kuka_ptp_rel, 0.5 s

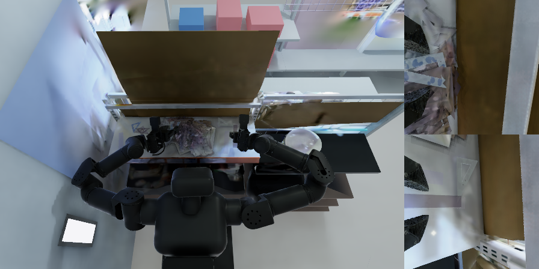R joints -121 -75 118 -132 -140 18 -64, 470 -252 72, 60 -4 -80, -8 -100 -1, 39. L joints -52 64 -56 -126 109 22 50, 534 140 50, 76 -29 -58, -19 -96 23, 54. Camera -134 -42 1161, 48 0 -88, 0 -100 0

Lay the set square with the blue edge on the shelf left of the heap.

R: GRIP(39.8)
L: PTP_REL {A1 0.63, A2 -0.36, A3 -0.35, A4 0.37, A5 -1.04, A6 -0.40, A7 -0.39}
L: GRIP(55.7)
